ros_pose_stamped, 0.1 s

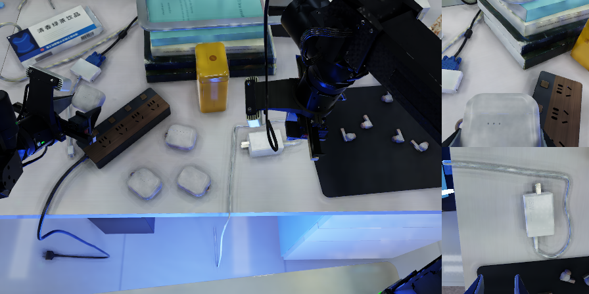R 294 -162 162, 0 14 -99, 100 -9 -1, 24. L 417 197 92, 72 -51 -47, -54 -84 9, 59. Camera 21 -2 688, 43 -7 -90, -11 -99 3
right_pose: {position: {x: 0.2939, y: -0.1620, z: 0.1620}, orientation: {x: -0.737, y: -0.672, z: -0.048, w: 0.053}}
right_gripper: {position: 0.0235}
left_pose: {position: {x: 0.4174, y: 0.1971, z: 0.0919}, orientation: {x: 0.828, y: -0.217, z: 0.483, w: 0.183}}
left_gripper: {position: 0.0593}

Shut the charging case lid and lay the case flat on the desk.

right_pose: {position: {x: 0.2938, y: -0.1620, z: 0.1621}, orientation: {x: -0.737, y: -0.672, z: -0.048, w: 0.053}}
right_gripper: {position: 0.0223}
left_pose: {position: {x: 0.3989, y: 0.2590, z: 0.0670}, orientation: {x: 0.878, y: -0.162, z: 0.436, w: 0.111}}
left_gripper: {position: 0.0189}
